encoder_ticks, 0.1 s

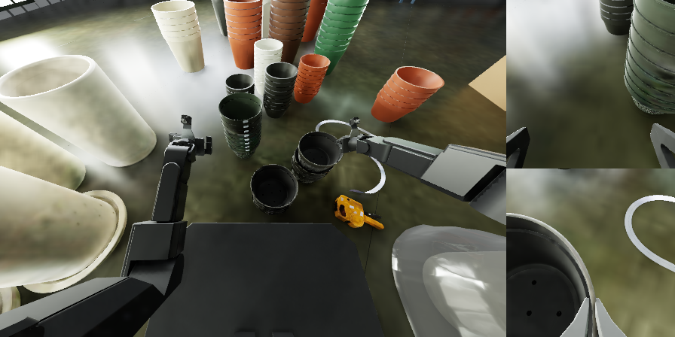R joints -46 46 76 -56 -73 3 12, 677 -380 238, 70 17 -70, 24 -97 1, 5. L joints 8 -9 0 96 1 -1 -46, 612 263 330, 85 7 -52, 0 -99 -14, 99. Torso joints 323. Base. Camera 218 24 768, 50 1 -86, 1 -100 -1
1520,2574,2918,1408,1222,2078,2188,5,2134,1945,2051,3146,2063,2033,1530,99,323,0,0,2048

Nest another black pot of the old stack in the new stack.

1535,2552,2924,1450,1226,2098,2169,0,2134,1945,2051,3146,2063,2033,1530,99,323,0,0,2048
